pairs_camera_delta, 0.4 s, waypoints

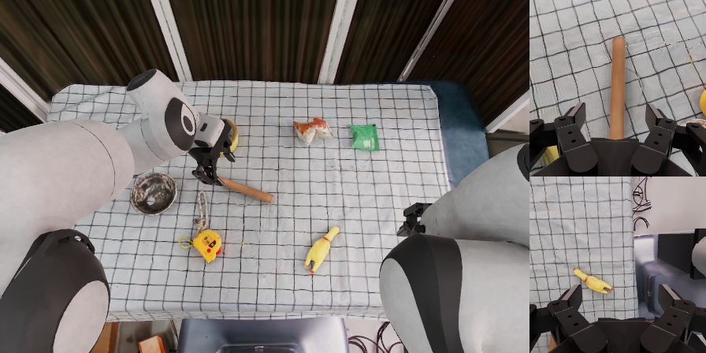R 245 144 550, 1 45 89, -6 89 -45, 85. L -106 -17 858, 40 52 76, -36 85 -39, 67. Camera 870, 0 -42 -91

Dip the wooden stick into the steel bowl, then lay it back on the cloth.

L: position x=+12 y=+31 z=+49 rotation rx=+0.0 ry=-0.1 rz=+0.0 grip=+1
